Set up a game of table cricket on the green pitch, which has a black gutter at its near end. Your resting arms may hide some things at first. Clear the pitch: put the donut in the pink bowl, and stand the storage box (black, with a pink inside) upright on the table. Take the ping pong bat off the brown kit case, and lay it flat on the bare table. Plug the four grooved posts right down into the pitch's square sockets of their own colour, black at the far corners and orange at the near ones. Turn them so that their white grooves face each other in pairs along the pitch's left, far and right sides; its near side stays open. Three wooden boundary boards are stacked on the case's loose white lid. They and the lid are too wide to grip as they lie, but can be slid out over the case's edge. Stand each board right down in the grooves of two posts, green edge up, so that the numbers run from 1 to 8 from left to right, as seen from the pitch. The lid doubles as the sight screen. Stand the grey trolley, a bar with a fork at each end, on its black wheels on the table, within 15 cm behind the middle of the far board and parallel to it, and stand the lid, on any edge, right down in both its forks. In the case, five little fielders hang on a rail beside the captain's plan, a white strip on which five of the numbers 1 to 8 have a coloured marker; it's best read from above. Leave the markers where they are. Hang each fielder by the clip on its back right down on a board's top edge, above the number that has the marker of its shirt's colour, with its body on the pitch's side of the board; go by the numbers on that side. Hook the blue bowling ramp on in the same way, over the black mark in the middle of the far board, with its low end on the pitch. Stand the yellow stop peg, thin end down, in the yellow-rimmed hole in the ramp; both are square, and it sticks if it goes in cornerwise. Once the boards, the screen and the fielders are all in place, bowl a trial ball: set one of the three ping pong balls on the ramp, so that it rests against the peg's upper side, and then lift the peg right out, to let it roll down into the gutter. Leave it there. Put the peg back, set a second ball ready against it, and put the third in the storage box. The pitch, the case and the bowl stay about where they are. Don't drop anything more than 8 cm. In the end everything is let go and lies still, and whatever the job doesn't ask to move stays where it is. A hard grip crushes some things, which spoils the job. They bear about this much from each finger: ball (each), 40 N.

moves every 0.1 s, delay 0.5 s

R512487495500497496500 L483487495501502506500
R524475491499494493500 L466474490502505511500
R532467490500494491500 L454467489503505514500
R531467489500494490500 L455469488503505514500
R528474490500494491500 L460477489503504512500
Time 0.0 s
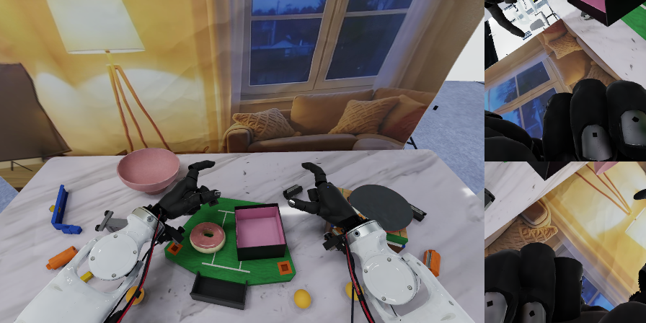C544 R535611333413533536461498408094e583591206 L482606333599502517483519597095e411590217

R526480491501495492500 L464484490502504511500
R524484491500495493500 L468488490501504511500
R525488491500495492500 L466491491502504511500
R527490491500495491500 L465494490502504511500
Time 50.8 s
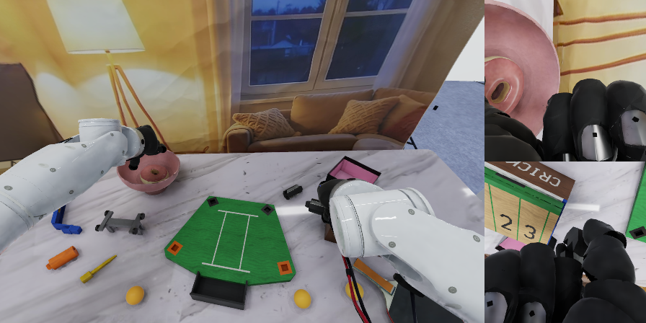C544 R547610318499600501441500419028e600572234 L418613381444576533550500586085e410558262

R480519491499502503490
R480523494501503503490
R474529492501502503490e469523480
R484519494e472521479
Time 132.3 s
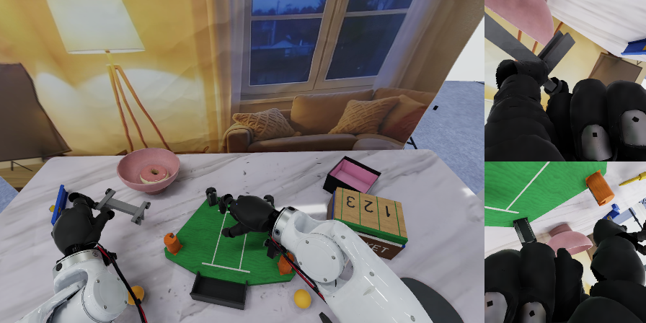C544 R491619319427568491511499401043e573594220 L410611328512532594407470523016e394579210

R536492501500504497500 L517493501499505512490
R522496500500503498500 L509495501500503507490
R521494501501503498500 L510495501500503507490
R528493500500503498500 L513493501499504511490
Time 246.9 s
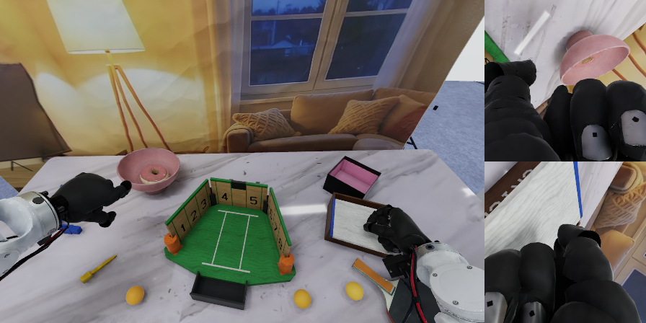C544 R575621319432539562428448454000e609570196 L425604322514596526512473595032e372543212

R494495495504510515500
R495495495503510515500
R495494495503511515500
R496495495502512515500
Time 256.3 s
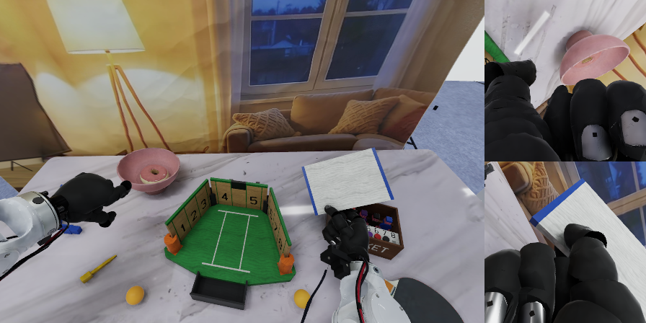C544 R552611326453459578467426442005e577593194 L425604322514596526512473595032e372543212

R493490510507489486499
R492491510506489486499
R492490510506490485499
R492490510506489485499
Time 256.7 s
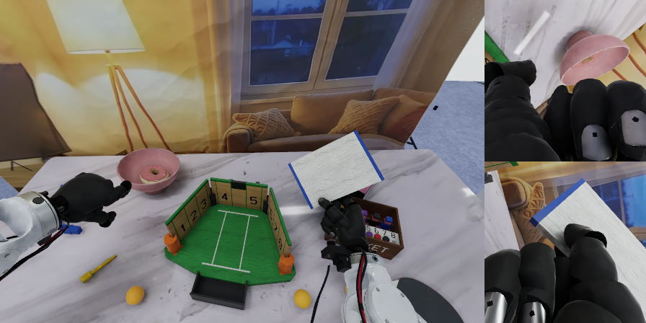C544 R548607330433461564466440428005e583591200 L425604322514596526512473595032e372543212

R492490510506489485499
R493489511506490485499
R492489511506489486499
R492490511506489485499
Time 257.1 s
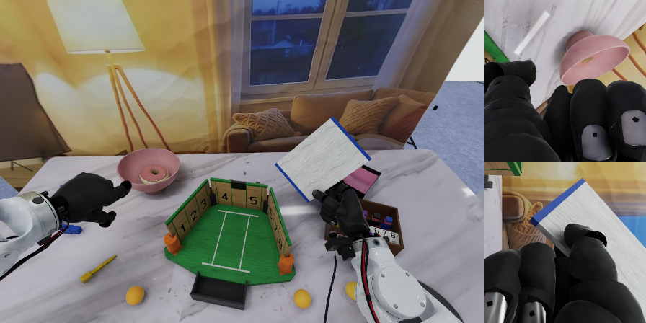C544 R544603333417472548467455417005e588589207 L425604322514596526512473595032e372543212

R493490511505491485499
R493489511504492484499
R492490510503492483499
R492489510503492483499
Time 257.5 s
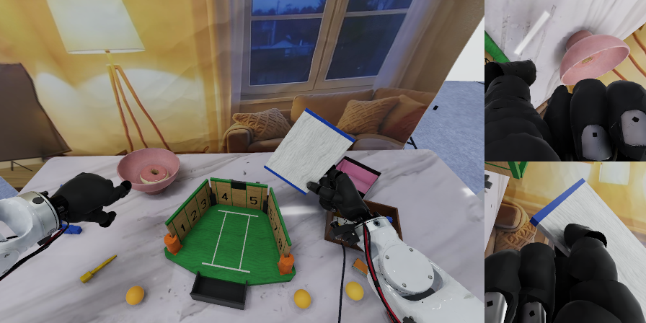C544 R539599337406488532474468409005e593585214 L425604322514596526512473595032e372543212

R491488510503492483499
R491488511503492483499
R491488511503492483499
R492489511502493483499
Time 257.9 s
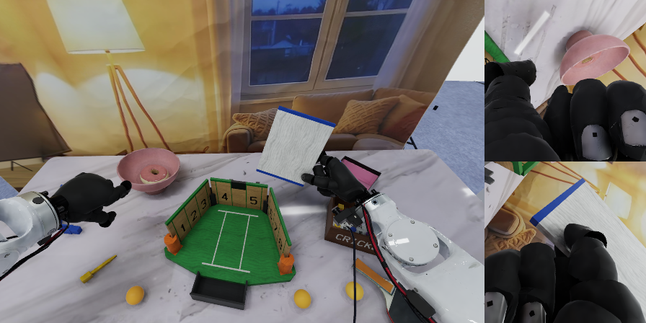C544 R536596341402509519480479404005e596581222 L425604322514596526512473595032e372543212

R492489511502493483499
R491488511503493483499
R491488511503493483499
R491490511502495482499
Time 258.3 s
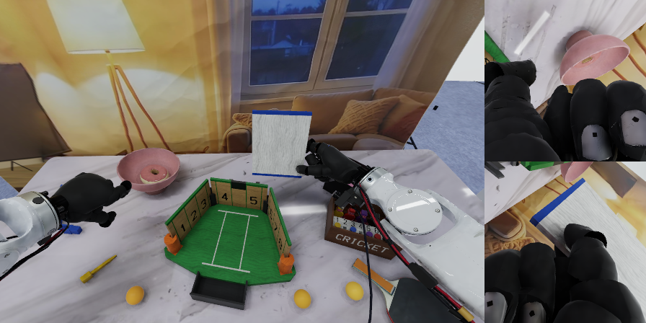C544 R532593344406534508487486402005e598576230 L425604322514596526512473595032e372543212

R490491511501496482499
R488491510501497482499
R488492510501498482499
R486493509500498482499
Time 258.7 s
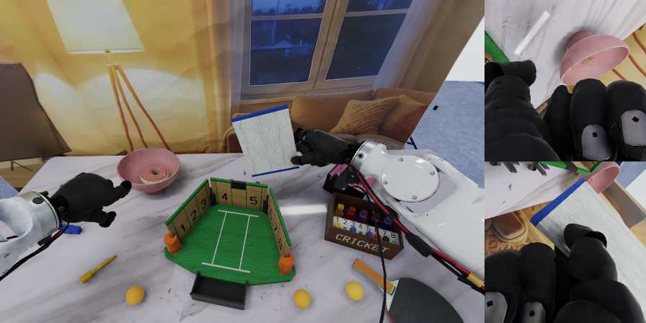C544 R528589348418557499495491401005e598570239 L425604322514596526512473595032e372543212

R486493510500498482499
R487493510501498482499
R489494510501499482499
R488496510500499482499
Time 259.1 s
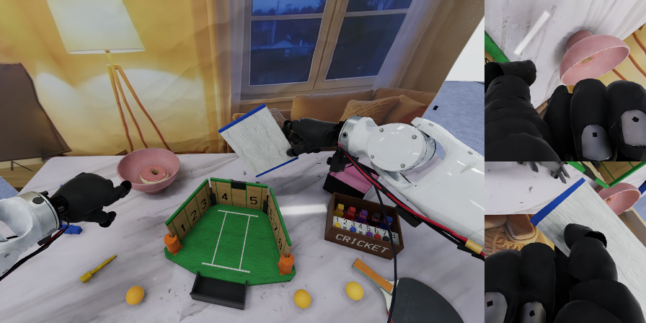C544 R526588352434575497496492400005e597565247 L425604322514596526512473595032e372543212

R487497510500499481499
R487502510500501481499
R487507510500502482499
R488515509500503482499
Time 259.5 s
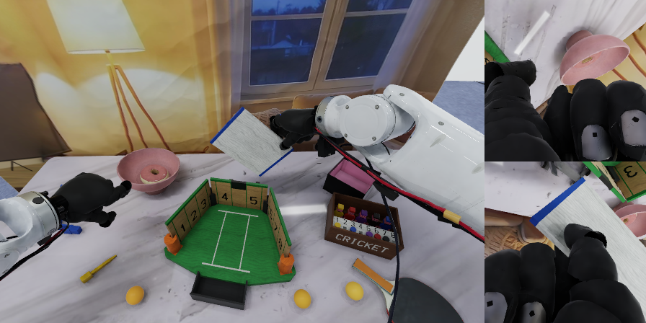C544 R521587356461592496496493400005e590558257 L425604322514596526512473595032e372543212

R488519509500505482499
R488521508500505482499
R488520508500504482499
R493513505500503489499
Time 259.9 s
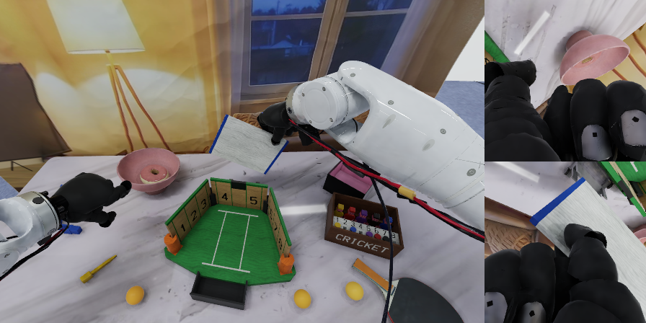C544 R517588360487599495493494400005e581552266 L425604322514596526512473595032e372543212

R496511502500502495499
R500513503500502496499
R498514501500501496499
R497512501500500497499
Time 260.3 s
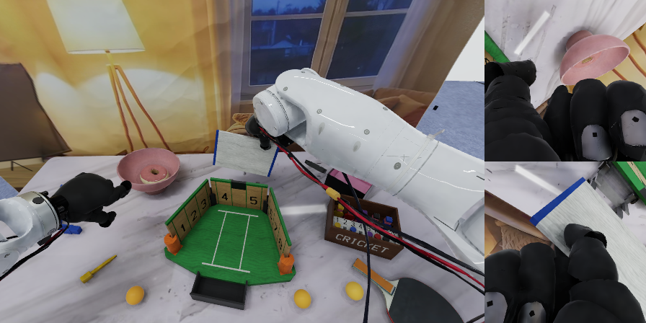C544 R513596364514599496485498401005e569549271 L425604322514596526512473595032e372543212

R498510501500500498499
R499509501500501498499
R499509500
R498509500500501498499
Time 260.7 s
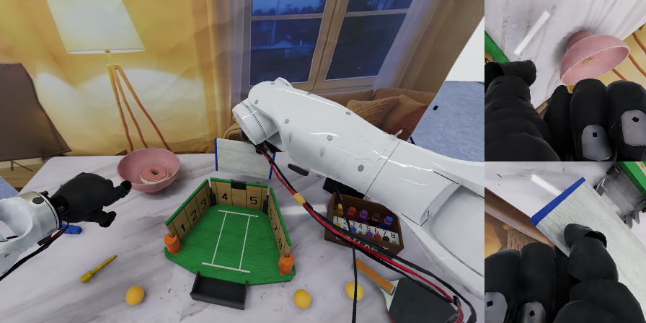C544 R512600364520598496483499402005e562549273 L425604322514596526512473595032e372543212

R499509501
R498505500
R500502500
hold
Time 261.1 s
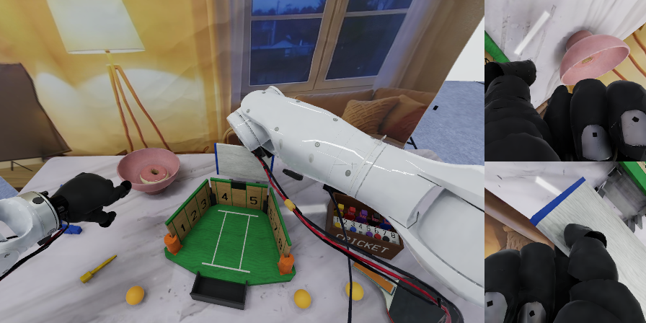C544 R511604365522597496482500402005e560550273 L425604322514596526512473595032e372543212

hold
R500504500500499499499
R500507500501498499499
R500509500501497499499
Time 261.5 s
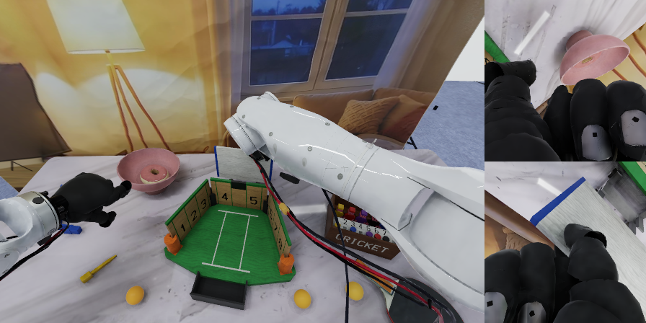C544 R511606365524597495481500402005e558550273 L425604322514596526512473595032e372543212

R501509499501497500499
R503508500501497500499
R502505500
R501502500
hold
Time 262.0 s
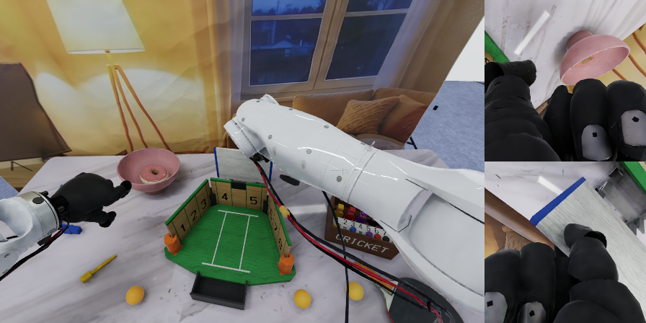C544 R510607365525597497484501401004e558551273 L425604322514596526512473595032e372543212

hold
R501504500
R501507500
R501507499
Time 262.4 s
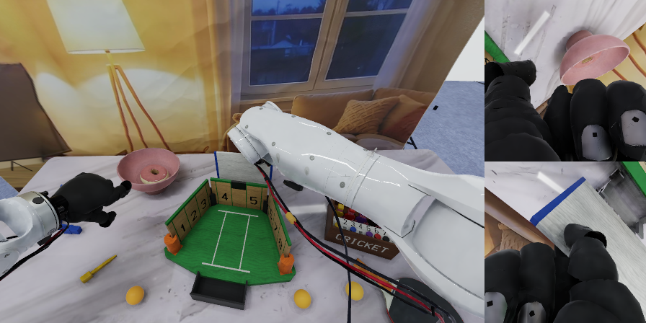C544 R511609365525597499487502401004e559552272 L425604322514596526512473595032e372543212

R500507499
R499507500
R499507500
R500507500
R500507499
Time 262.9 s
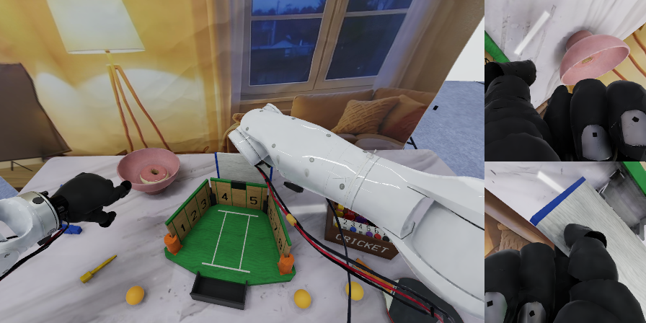C544 R511611365525597499487502401004e559553272 L425604322514596526512473595032e372543212

R500506499
R499506500
R499507500500501501499
R500507499
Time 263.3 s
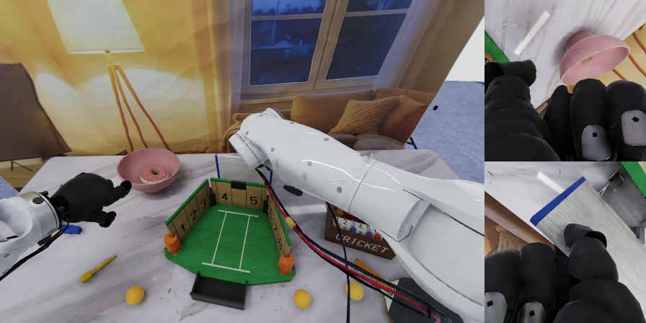C544 R511613365525597499487502401004e559554271 L425604322514596526512473595032e372543212

R500507499
R499507500
R499506500
R500507499
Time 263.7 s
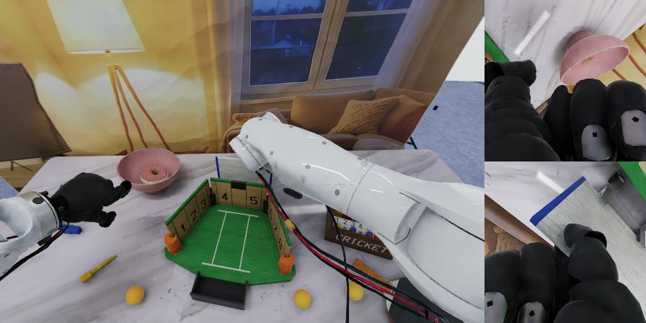C544 R511616365524597499486502401004e558555271 L425604322514596526512473595032e372543212

R500507499
R500507499
R499505499
R500505498
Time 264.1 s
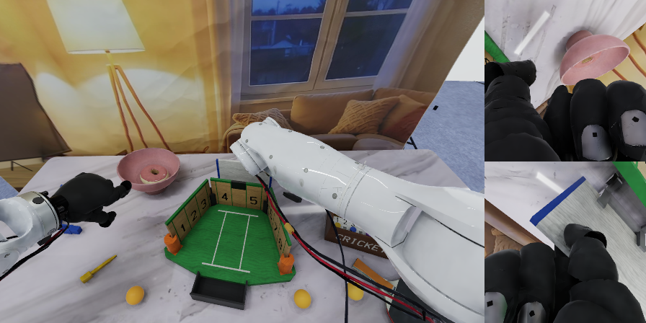C544 R511618365524597499486502401004e557556271 L425604322514596526512473595032e372543212

R500500500500500500499
hold
hold
hold
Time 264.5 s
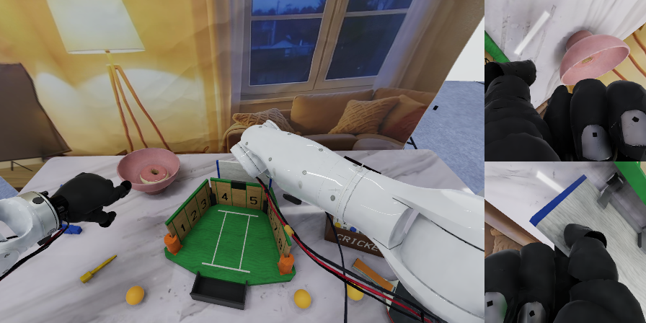C544 R511619366524597500486503401004e557556271 L425604322514596526512473595032e372543212

R500501500500500500529
R500501500500500500529
R500501500500500500516
hold
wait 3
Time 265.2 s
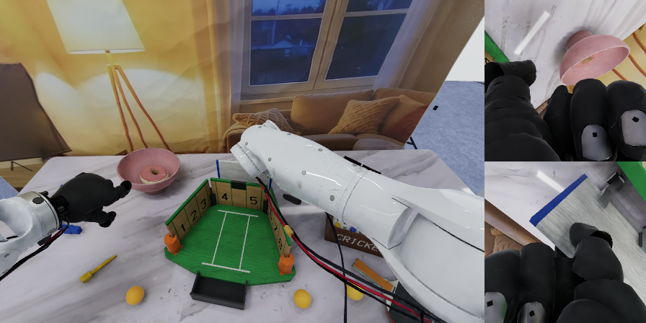C544 R511619366524597500486503401025e557556271 L425604322514596526512473595032e372543212

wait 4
R508483494499502502500
R515466488498503504500
R524469488499504506500
R528483485499505507500
R532494481498506507500
R520496488498503504500
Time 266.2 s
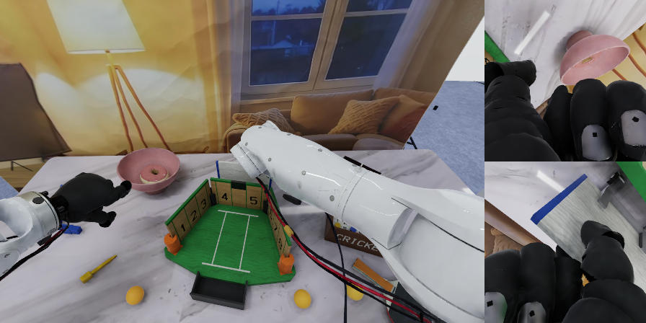C544 R512618364523597498485502401027e560556270 L425604322514596526512473595032e372543212

R521496490499503504500
R527495487499505505500
R536495485499507505500
R521496490500504503500
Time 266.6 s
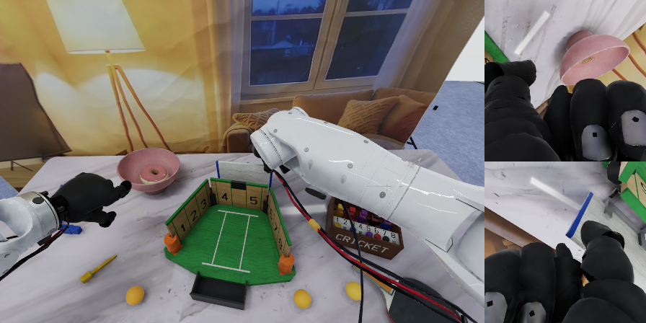C544 R523610358514599494478498402027e574555267 L425604322514596526512473595032e372543212

R522497491500504502500
R528497488500505503500
R537497486500506504500
R523498491500503502500
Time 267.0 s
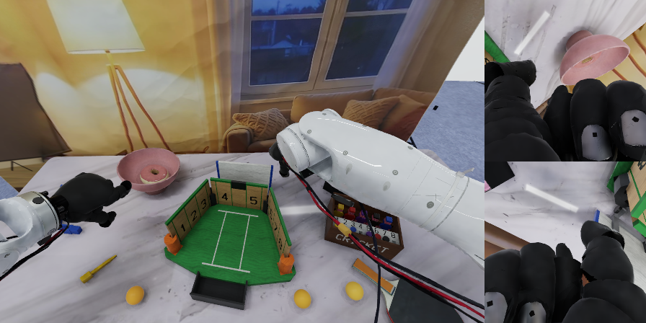C544 R533609353507599492472494404027e585556262 L425604322514596526512473595032e372543212

R523498492501504501500
R528498489501505502500
R537499487501506502500
R523498492501503501500
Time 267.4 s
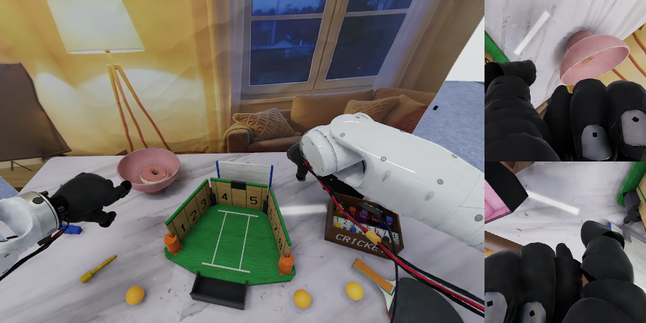C544 R543608348502600491467492406027e593556256 L425604322514596526512473595032e372543212

R522499492501503501500
R528499489501504501500
R538500487501506501500
R523499492501504501500
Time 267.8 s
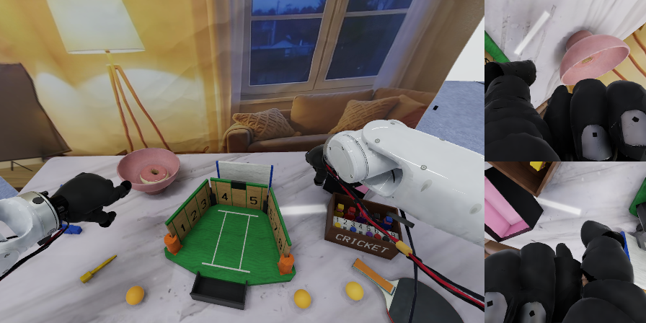C544 R554608344499600492461492408027e601555250 L425604322514596526512473595032e372543212

R523500492501503500500
R528500489502503500500
R537500487502505499500
R523500491501503499500
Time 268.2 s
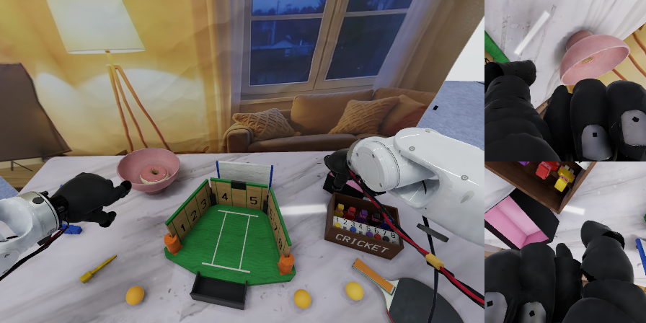C544 R565608340497600493456493410027e607554242 L425604322514596526512473595032e372543212

R522500491501503499500
R528500488502504500500
R535501487502505499500
R524501491501503499500
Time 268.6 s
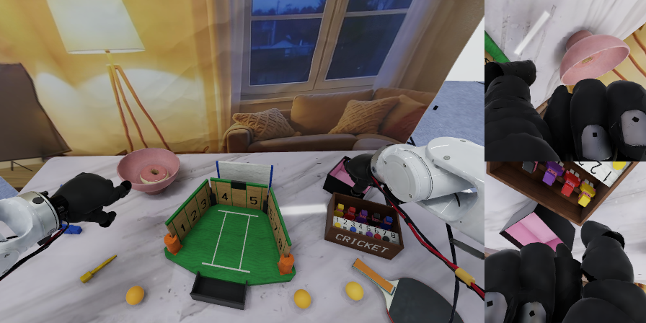C544 R575609335497600495452494413027e613551235 L425604322514596526512473595032e372543212

R518501493501502499500
R517500493
R517500493501502498500
R514499494
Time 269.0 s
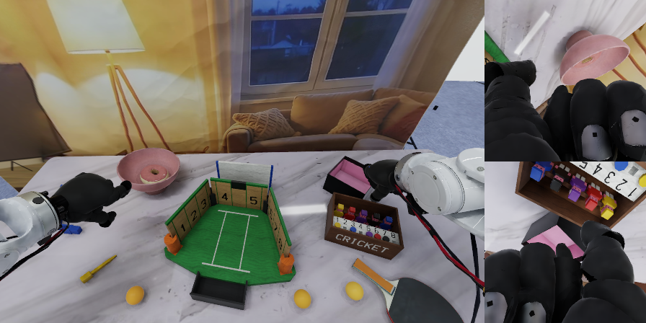C544 R586609331497600497447496415027e617548229 L425604322514596526512473595032e372543212

R511499495
R510499497501501499500
R508499498
R507499497
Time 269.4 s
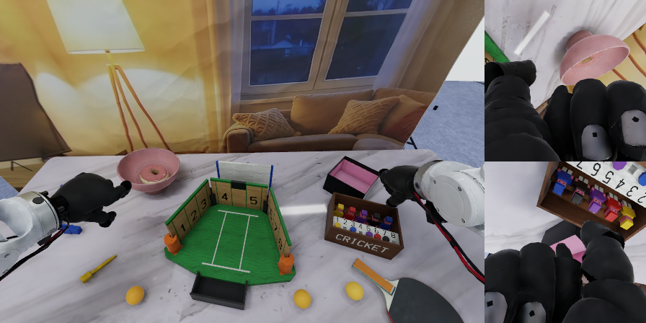C544 R593610328499600498445498416027e619546224 L425604322514596526512473595032e372543212

R508498497500501500500
R508498497501501499500
R505498499
R503499499
